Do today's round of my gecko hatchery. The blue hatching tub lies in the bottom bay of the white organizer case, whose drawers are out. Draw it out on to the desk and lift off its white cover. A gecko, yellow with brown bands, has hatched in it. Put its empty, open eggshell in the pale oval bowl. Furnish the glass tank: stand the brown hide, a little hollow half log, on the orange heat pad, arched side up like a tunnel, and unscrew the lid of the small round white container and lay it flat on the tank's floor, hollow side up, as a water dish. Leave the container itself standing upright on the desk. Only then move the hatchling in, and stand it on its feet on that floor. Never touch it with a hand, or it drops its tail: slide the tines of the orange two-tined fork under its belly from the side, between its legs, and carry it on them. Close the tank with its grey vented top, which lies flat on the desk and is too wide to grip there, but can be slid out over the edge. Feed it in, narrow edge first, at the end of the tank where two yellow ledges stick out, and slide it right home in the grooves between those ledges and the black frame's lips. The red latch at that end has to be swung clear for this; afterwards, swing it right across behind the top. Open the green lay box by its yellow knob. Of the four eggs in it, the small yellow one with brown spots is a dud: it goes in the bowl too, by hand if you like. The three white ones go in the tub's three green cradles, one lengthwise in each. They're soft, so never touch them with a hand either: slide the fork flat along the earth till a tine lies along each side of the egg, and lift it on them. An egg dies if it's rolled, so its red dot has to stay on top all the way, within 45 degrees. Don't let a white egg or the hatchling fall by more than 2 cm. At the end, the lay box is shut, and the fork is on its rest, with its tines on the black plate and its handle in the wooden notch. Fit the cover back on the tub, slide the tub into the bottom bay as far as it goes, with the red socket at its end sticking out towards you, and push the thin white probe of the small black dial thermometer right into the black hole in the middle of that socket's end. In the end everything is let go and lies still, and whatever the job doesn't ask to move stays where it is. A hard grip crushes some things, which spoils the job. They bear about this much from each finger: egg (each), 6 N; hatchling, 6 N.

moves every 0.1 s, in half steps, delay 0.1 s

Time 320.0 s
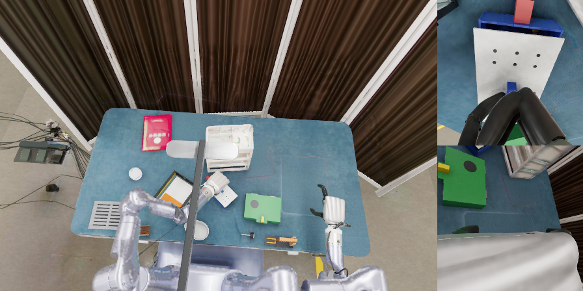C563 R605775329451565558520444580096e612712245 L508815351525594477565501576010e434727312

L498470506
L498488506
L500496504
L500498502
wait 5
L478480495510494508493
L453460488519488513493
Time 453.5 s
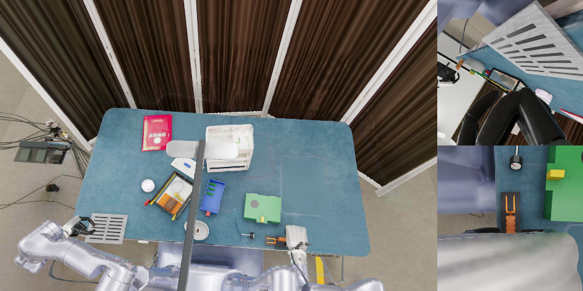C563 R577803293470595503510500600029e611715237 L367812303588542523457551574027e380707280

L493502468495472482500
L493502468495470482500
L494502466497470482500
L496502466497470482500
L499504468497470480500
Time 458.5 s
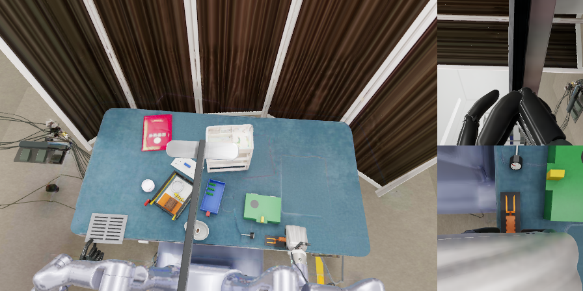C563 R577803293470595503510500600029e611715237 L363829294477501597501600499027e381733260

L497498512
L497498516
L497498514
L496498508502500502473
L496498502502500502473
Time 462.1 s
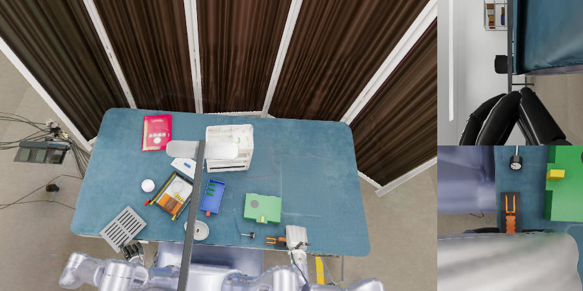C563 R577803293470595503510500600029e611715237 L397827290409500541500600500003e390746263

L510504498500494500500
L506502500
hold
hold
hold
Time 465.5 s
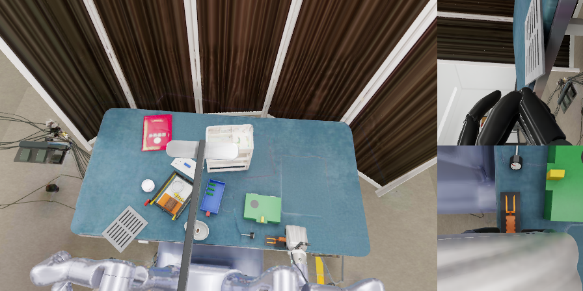C563 R577803293470595503510500600029e611715237 L389820274475503597505600498023e380732262

L469540515502538502500
L482526509502524502500
L493520512502522502500
L495522516500526500500
L493520520502526502500
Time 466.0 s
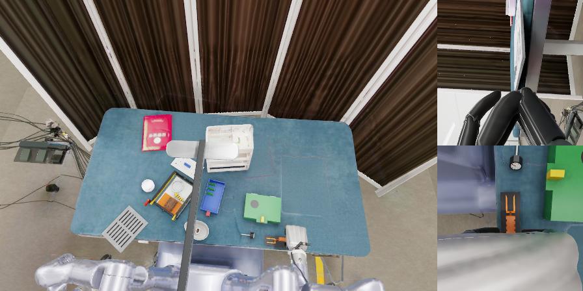C563 R577803293470595503510500600029e611715237 L383827279500501600503600499023e382735261

L503514518502520502500
L509508514500514502500
L509506514500512502500
L507504514500510502500
L507504512500510502500
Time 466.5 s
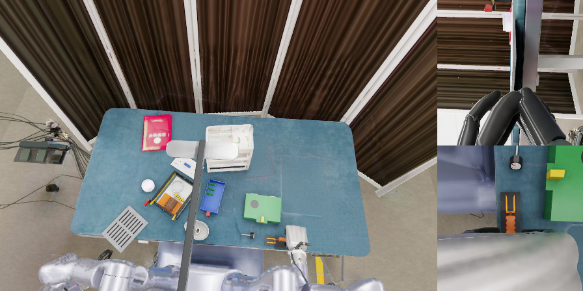C563 R577803293470595503510500600029e611715237 L384829283513500599501600500023e383737262

L507504512500510502500
L505506512500510502500
L504504506500506500500
hold
hold
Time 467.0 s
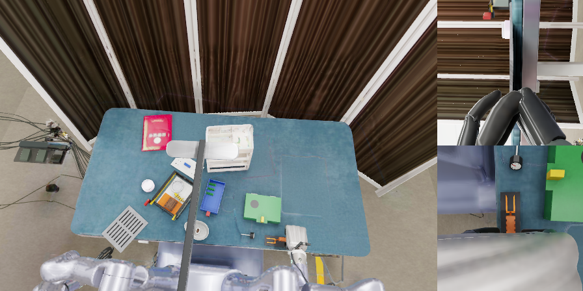C563 R577803293470595503510500600029e611715237 L385829285519500598500600500023e384737264

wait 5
L505500512
L507498524
L503498520
L501498520
L503500518
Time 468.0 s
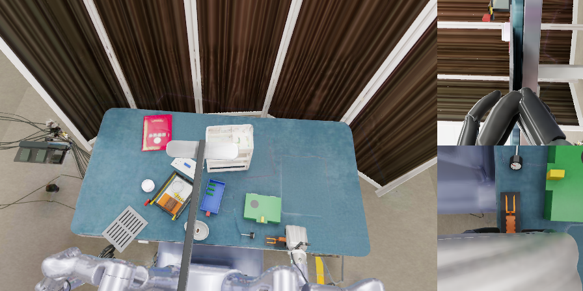C563 R577803293470595503510500600029e611715237 L387829288519501598501600499023e384737267

L503498522
L499498512
L499498512
L501500514
L501498516
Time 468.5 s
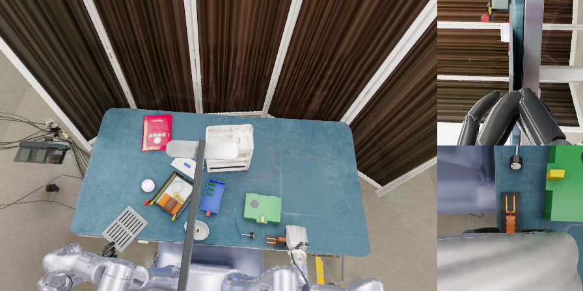C563 R577803293470595503510500600029e611715237 L388829291520500598501600499023e385736270

L501498516
L499498512
L498498506502500502475
L496500502502500502475
hold
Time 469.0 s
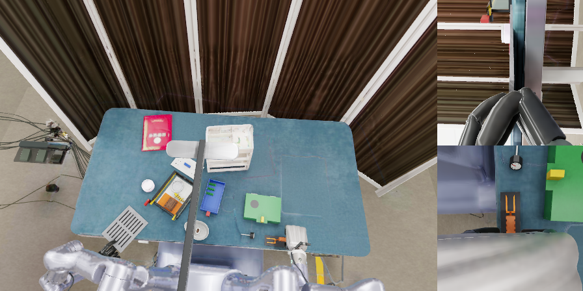C563 R577803293470595503510500600029e611715237 L388829293520500598500600500003e385736272

hold
hold
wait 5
L508468500
L514434499500498500500
L532412505500494500500
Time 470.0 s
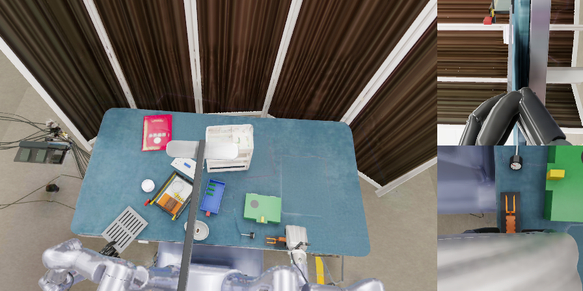C563 R577803293470595503510500600030e611715237 L390823292519500598500600500003e384731275

L552408504500494500500
L574418505500492498500
L582428506502492500500
L580454504502492498500
L564478503500492498500
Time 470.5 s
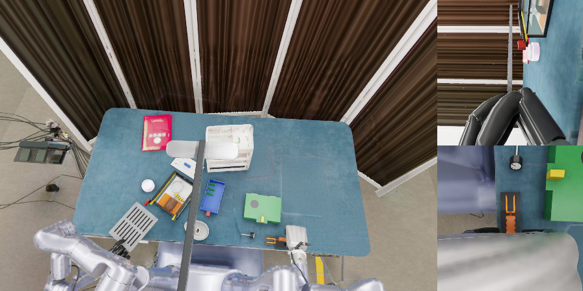C563 R577803293470595503510500600030e611715237 L409805292515499599500600501003e384718285

L552490502500494500500
L546494500
L526496501
L512510501500496498500
L508520502
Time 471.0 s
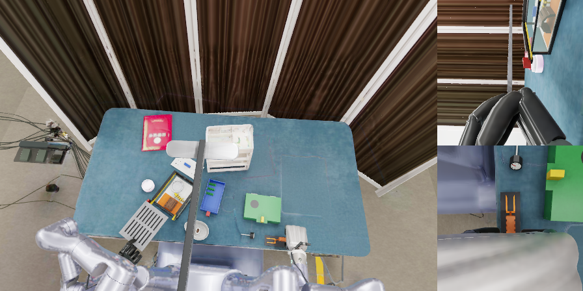C563 R577803293470595503510500600030e611715237 L418805292511500599500600500003e385719286

L512520497
L510518498
L508514498
L508512498
L508514498500498500500
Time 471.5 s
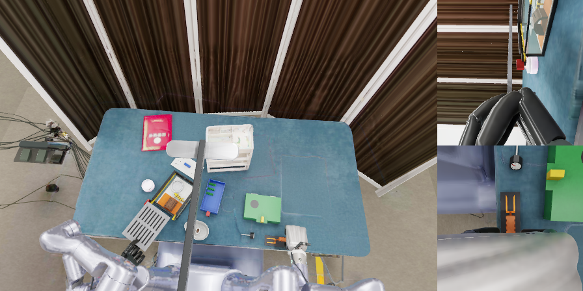C563 R577803293470595503510500600030e611715237 L420809292511499599500600500003e385723285

L508514500
L506510498
L504504500
L502502500
hold
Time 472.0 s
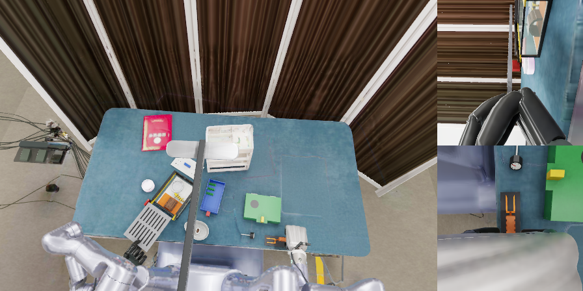C563 R577803293470595503510500600030e611715237 L421811292510500600500600500003e386726284

hold
L506512504
L510522508498500500500
L510520508
L508512506
L504508504
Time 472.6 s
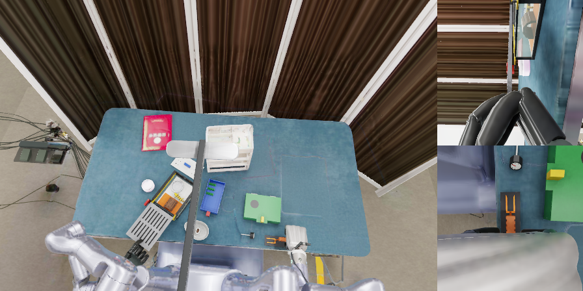C563 R577803293470595503510500600030e611715237 L423814293510501600500600500003e387727285

L504508506
L509506512
L513502517
L515500519
L515500519
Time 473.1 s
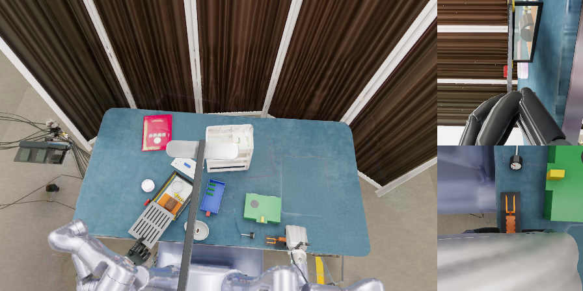C563 R577803293470595503510500600030e611715237 L425816296510500600500600500003e389728287

L515500519
L515500521
L521500529
L526500535
L528500539
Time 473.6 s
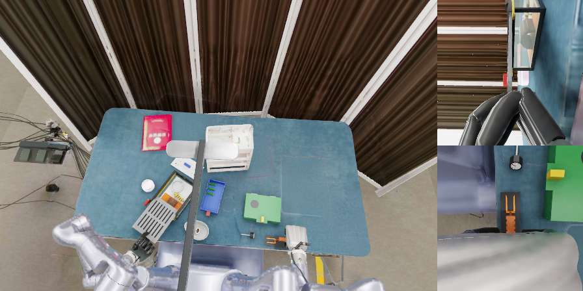C563 R577803293470595503510500600030e611715237 L429816303509500600500600500003e392726292

L526500539
L526500539
L528500539
L528500539
L528500537
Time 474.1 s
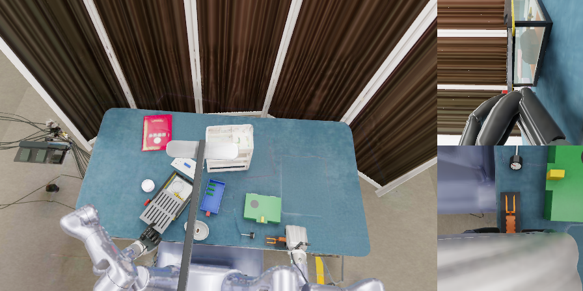C563 R577803293470595503510500600030e611715237 L436816313510500600500600500003e398724299

L526500535
L521498529500502498500
L517498523
L509500514
L509500512
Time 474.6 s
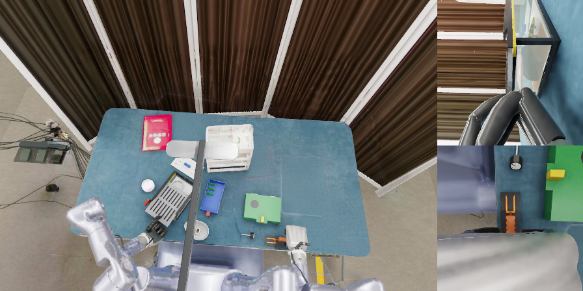C563 R577803293470595503510500600030e611715237 L440816319510501599501600499003e402721303

L509500514
L509498514
L509498514
L509500514
L509500514
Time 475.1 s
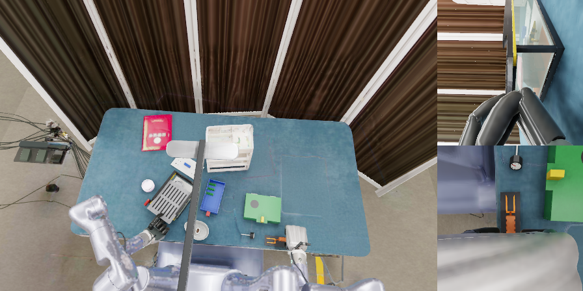C563 R577803293470595503510500600030e611715237 L442816322510501599501600499003e404720304

L504500510
L502498504
hold
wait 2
L500500502502500500522
L500500502502500500522
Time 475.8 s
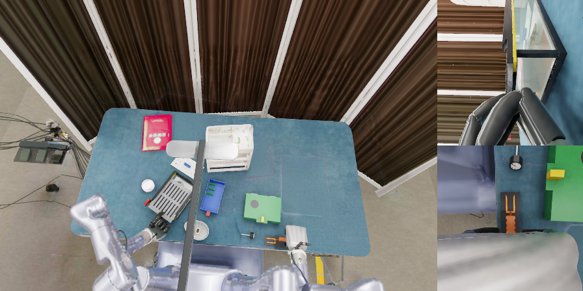C563 R577803293470595503510500600030e611715237 L443816324510500599501600500007e404720305

L500500500500500500512
hold
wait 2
L483500477
L468500453
L460486464
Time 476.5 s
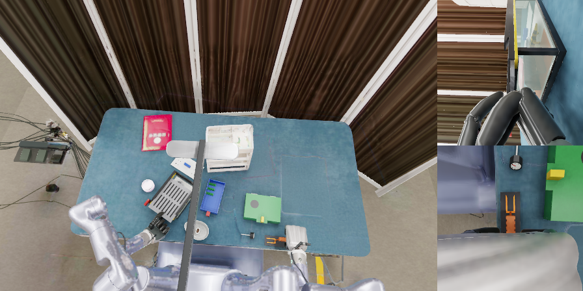C563 R577803293470595503510500600030e611715237 L440816319511500599501600500016e402720304

L465470488500496502500
L487476513
L507492524
L517498529
L517500527
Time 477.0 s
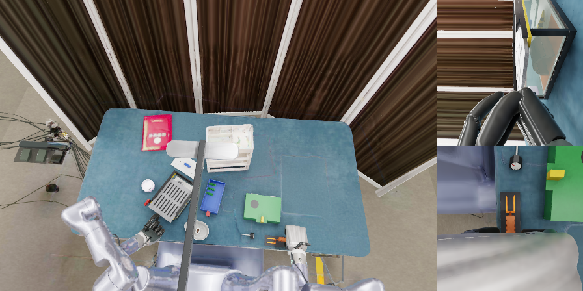C563 R577803293470595503510500600030e611715237 L438812321509500600500600500016e400717303

L515500525
L515498523
L511500516
L507500512
L504500510
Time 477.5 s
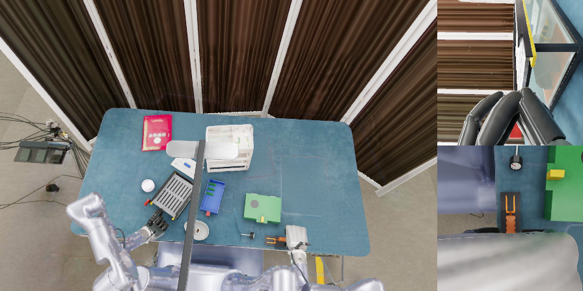C563 R577803293470595503510500600030e611715237 L441812325509500600500600500016e403716305

L506500510
L492494492
L479488473
L474472467
L477458473
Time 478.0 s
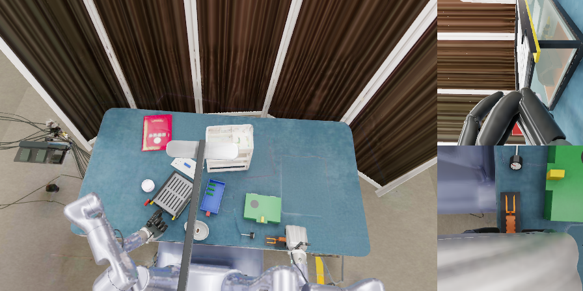C563 R577803293470595503510500600030e611715237 L440809322510500599500600500016e401714304

L481454481
L483456485
L490474494
L492490500
L496498502
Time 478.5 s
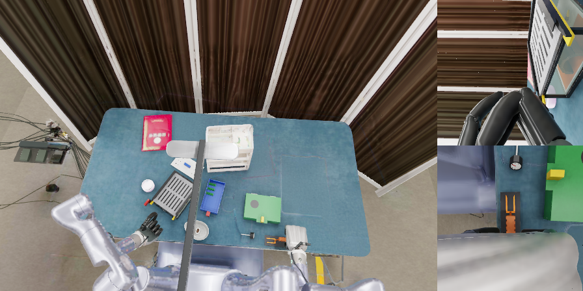C563 R577803293470595503510500600030e611715237 L437802319510500600500600500016e397708302

hold
hold
hold
L484498497505510512540
L468498493511520524540
L460500496513520527540
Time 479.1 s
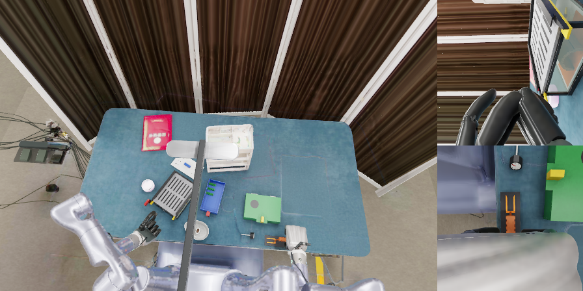C563 R577803293470595503510500600030e611715237 L434801318518498598492600504051e397708302

L460504496513520527526
L464506498511520528512
L466508498511520528500
L470506499511522528500
L472506501511520528500
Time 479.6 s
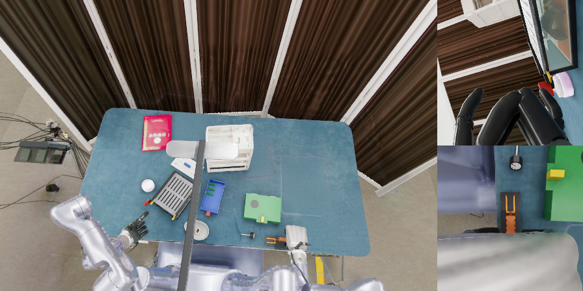C563 R577803293470595503510500600030e611715237 L425802317539494592468593519074e396709301

L476506503513520527500
L478506503513522527500
L480504501511522528500
L482502503511522526500
L486502505511522526500
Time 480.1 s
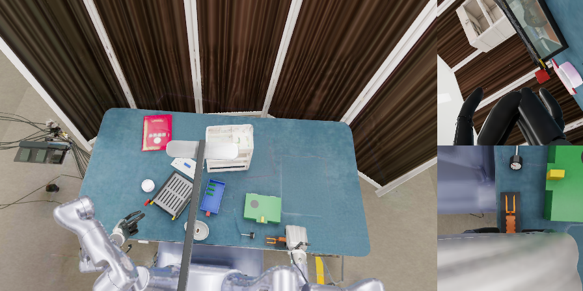C563 R577803293470595503510500600030e611715237 L419803318558496581452579538074e397713302

L486502505511522528500
L490500506513522527500
L492498508513522525500
L494500506511522526500
L492500506511522528500
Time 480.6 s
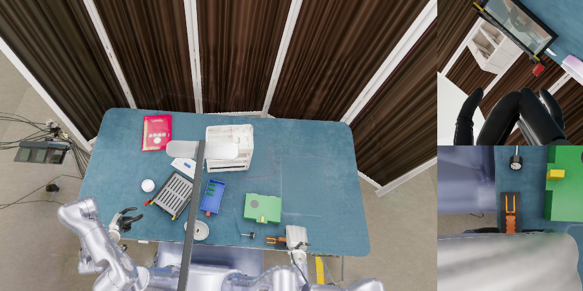C563 R577803293470595503510500600030e611715237 L416804319574506567444561557074e399716302

L494498506513522525500
L496498506513522525500
L496500506511522528500
L496500506511522526500
L498498506513524525500
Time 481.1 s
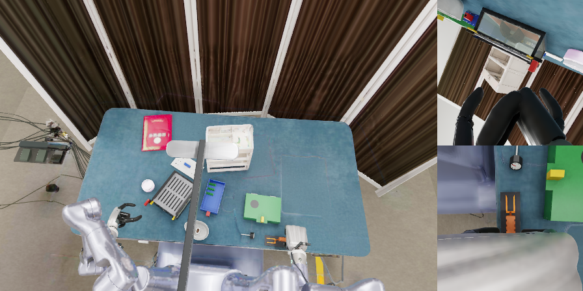C563 R577803293470595503510500600030e611715237 L415803321584519551445539574074e400720302

L498500506513524527500
L498500504511522526500
L500500504511522526500
L500500506513524525500
L500502506513524525500e498512494
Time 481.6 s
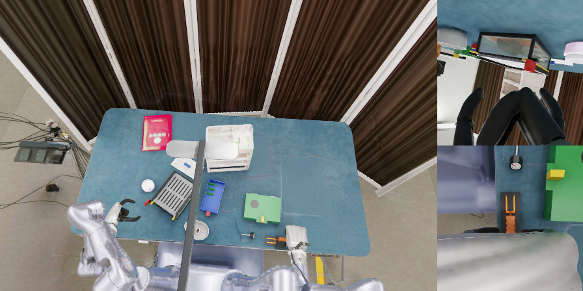C563 R577803293470595503510500600030e611715237 L414803323586536535457517588074e402723302

L500504504511522526500e496510492
L498502504511522526500
L500502502513524525500
L500504502513524525500
R498492502508490490500 L502506500511522526500
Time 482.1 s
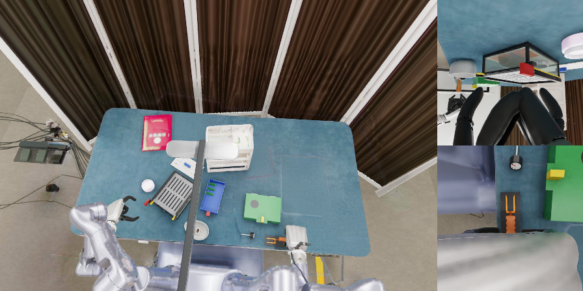C563 R577803293470595503510500600030e611715236 L413804323581554522475498597074e402727301

R498484504513478479500 L500506502511522526500e489506488
R492484504515476479500 L502506502513524525500e483502487
R490488508517476479500 L498504504513522523500
R486492511517476479500 L500504502513522523500
R485496513517476477500 L502508500511524526500
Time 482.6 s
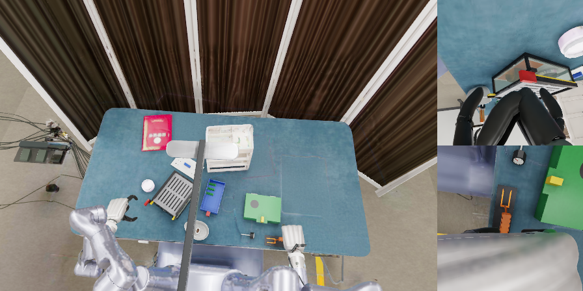C563 R576800295488599512487486598030e611718235 L412805324569571513499483599074e401729299

R483498515517476477500 L504510500511524526500e489506488
R481498517517476479500 L504510500511524526500e485502487
R479500519517476479500 L500508500511522524500
R477502521517476479500 L500510502513524525500
R475502523517476479500 L506518500509518518500
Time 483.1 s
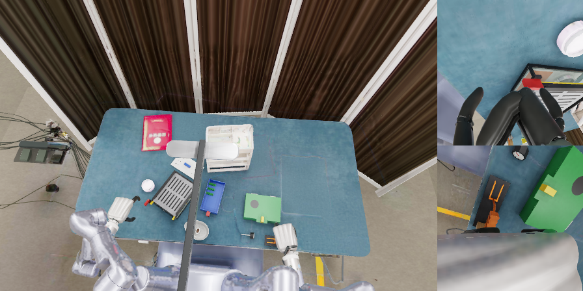C563 R572800300505596526462477590030e609725236 L412808325551586509526475593074e400732297

R475502523517476477500 L506526498504512510500e485508481
R475502525517476477500 L504534496502506506500e479508475
R477502525517476479500 L500534498
R477502525517476479500 L510522494
R475502525517476477500 L519508487
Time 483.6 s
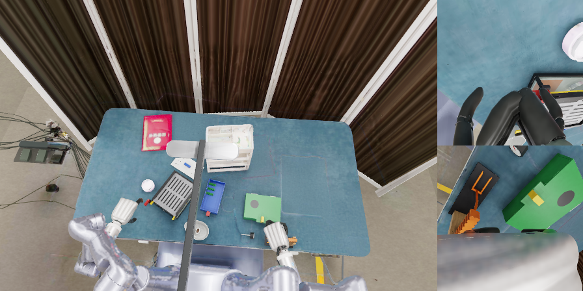C563 R566801305517589543438476575030e608731240 L413815324547588508532475591074e399735294

R475504525517474479500 L521500485e489502488
R475504523517474479500 L521500483e485500487
R475502521517476477500 L519500485
R475502521517476479500 L522500489
R479506521517476479500 L528500497
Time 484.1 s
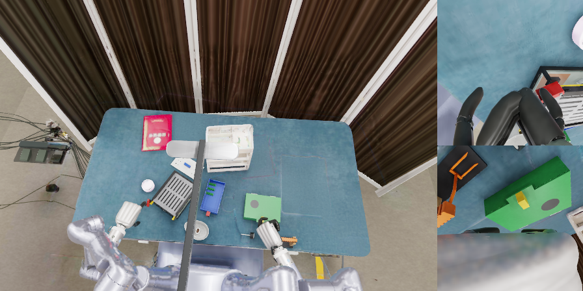C563 R561802311523577560419481556030e606735246 L418815320546588508532475591074e398736292

R479506521519476477500 L528500501e494498496
R479506517517474477500 L524500505e490494494
R481506515517474477500 L516500507
R484510511517476479500 L502486498
R486512509513478481500 L496474490
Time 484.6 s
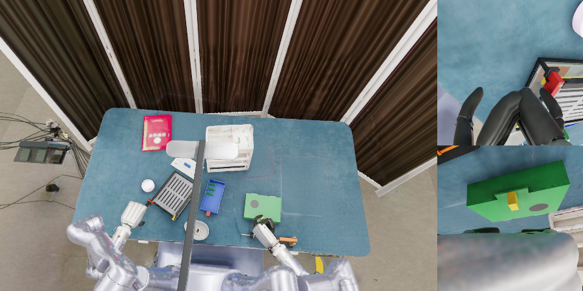C563 R557805315523561576406493534030e604738252 L423814321547588508532475591074e397734292

R490508504509484488500 L492476490
R492506502508490492500 L496478496e475478489
R494508500506490494500 L498478500e473474489
R494506502506492494500 L496480502
R496504502504494494500 L498484500
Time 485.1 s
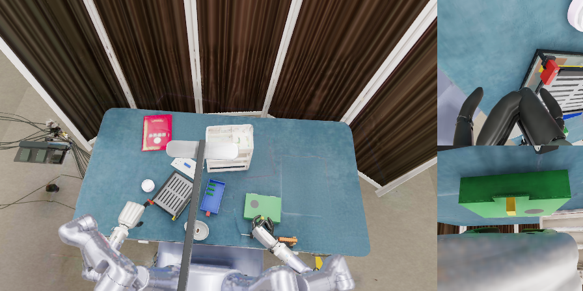C563 R556807316520553582403500524030e602740255 L422809320547588508532475591074e393730291

R494504500504494496500 L500484500
R496506500504494494500 L500484500e484482491
R494504500504494496500 L500486502e479480489
R496504500504494496500 L498488500
L498494500
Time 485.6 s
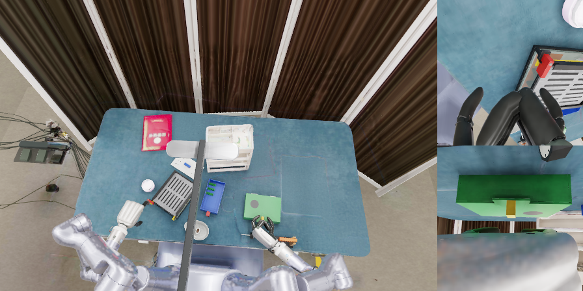C563 R556808316519550585402504519030e601741256 L422805320547588508532475591074e391726291

hold
hold
hold
hold
hold
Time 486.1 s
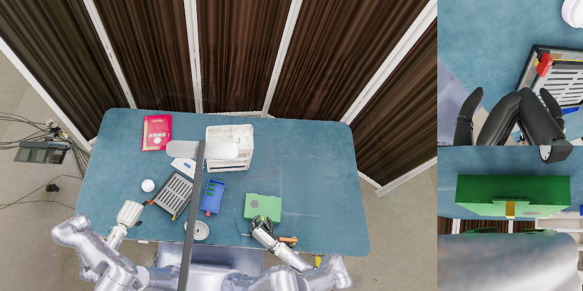C563 R555808316518550585402504519030e600743256 L422805320547588508532475591074e391726291

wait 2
R500520498
R502542498498500500500
R500540496
R500526498
R502512498500502502468
R502504498500502502468
